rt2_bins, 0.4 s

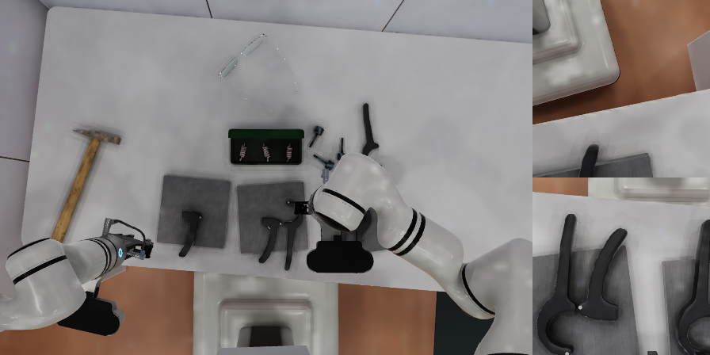R 283 -102 84, -7 1 -100, 3 100 0, 32. L 225 251 101, 1 0 -100, 28 96 0, 28. Camera 303 -5 868, 6 0 -100, -2 -100 0

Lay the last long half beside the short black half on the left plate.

0 162 101 127 128 118 137 119 128 128 128 128 128 128 139
